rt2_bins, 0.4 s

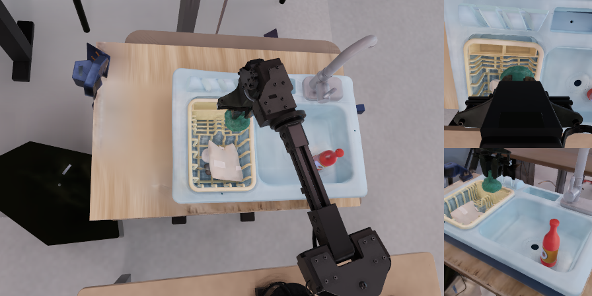R 364 86 125, -1 0 -100, 3 -100 0, 14. Camera 157 245 725, 22 -19 -96, -8 -98 18

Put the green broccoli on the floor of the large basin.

0 128 125 127 128 128 127 255
